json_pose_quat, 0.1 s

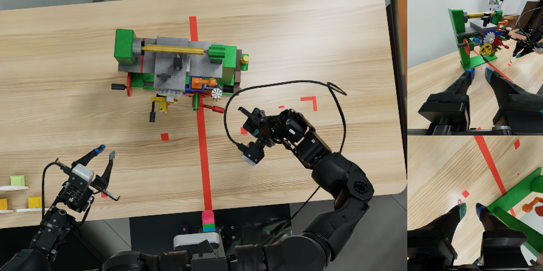R 299 -129 76, 10 38 -92, 59 72 36, 18. L 263 216 225, 78 -57 -25, -59 -81 0, 21. Camera 175 0 1470, 8 -1 -100, -9 -100 0
{"right": {"position": [0.299, -0.129, 0.076], "rotation": [0.012, -0.317, -0.927, -0.199], "gripper": 0.018}, "left": {"position": [0.263, 0.216, 0.225], "rotation": [0.190, 0.751, -0.248, 0.582], "gripper": 0.021}}

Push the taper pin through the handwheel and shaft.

{"right": {"position": [0.294, -0.139, 0.065], "rotation": [0.061, -0.320, -0.931, -0.164]}, "left": {"position": [0.263, 0.217, 0.226], "rotation": [0.190, 0.751, -0.247, 0.582], "gripper": 0.022}}
